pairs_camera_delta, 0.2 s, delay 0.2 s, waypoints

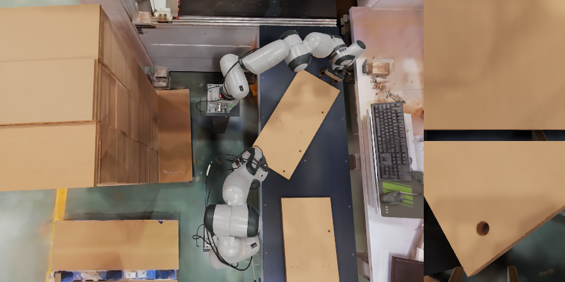R 259 113 1464, 12 -32 94, 34 90 26, 40. L 812 -432 1595, -15 36 92, -84 -54 8, 84. Camera 1513, 0 -15 -99

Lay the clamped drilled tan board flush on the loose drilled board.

R: position x=+13 y=+1 z=+8 rotation rx=+4.5 ry=-0.2 rz=+12.1 grip=+8 | L: position x=+1 y=+0 z=+0 rotation rx=-0.1 ry=-0.2 rz=+0.4 grip=-1
